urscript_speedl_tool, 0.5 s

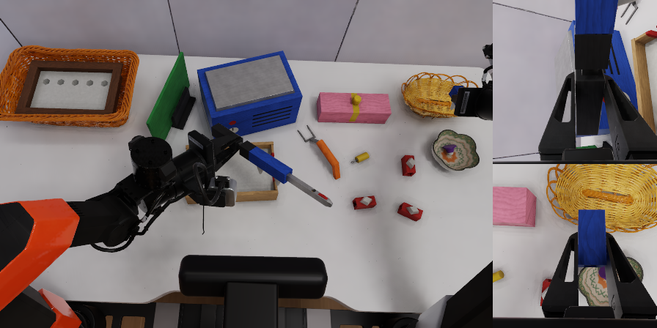R 437 597 417, -5 76 64, 100 4 3, 20. L -11 594 310, 74 27 62, 1 91 -40, 22. Camera 744, 2 91 41, 100 -2 0

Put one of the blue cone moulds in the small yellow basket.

speedl(in_tool([0.046, 0.080, 0.084, -0.18, 0.05, 0.12]), a=5) # right
rq_move(255) # right
speedl(in_tool([0.000, 0.000, 0.000, 0.00, 0.00, 0.00]), a=5) # left
rq_move(255) # left
